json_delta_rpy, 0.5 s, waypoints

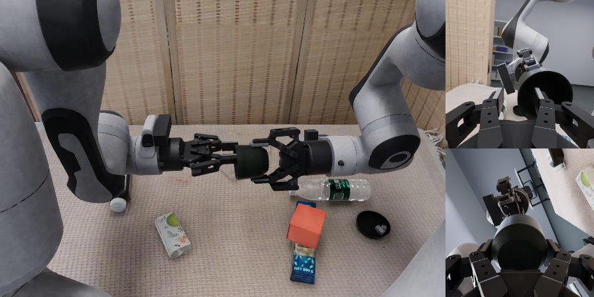R 354 -48 241, -5 100 0, -42 -2 -91, 67. L 389 3 239, -2 -100 3, -99 2 12, 40. Camera -156 42 725, 75 -3 -66, -4 -100 0

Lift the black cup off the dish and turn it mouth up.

{"right": {"position": {"x": -0.2, "y": 0.3, "z": 0.8}, "rotation": {"roll": 0.1, "pitch": -0.1, "yaw": -0.1}, "grip": 0.32}, "left": {"position": {"x": -0.1, "y": -3.7, "z": -2.5}, "rotation": {"roll": 1.3, "pitch": 0.3, "yaw": 0.7}, "grip": 0.00}}
